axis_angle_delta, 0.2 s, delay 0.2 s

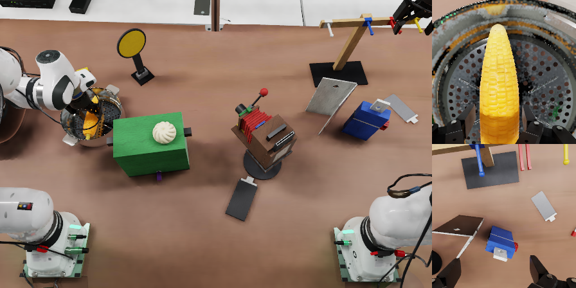R 540 -588 430, -8 -1 -100, -2 -100 1, 90. L 448 503 41, -1 0 -100, 1 -100 0, 64. Camera -151 -7 1105, 42 0 -91, 2 -100 1

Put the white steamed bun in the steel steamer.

right position: 0.0 0.0 0.0
left position: 0.0 -0.1 8.1; rotation: -0.53 -0.85 -0.01 0.5; gripper: 6.6
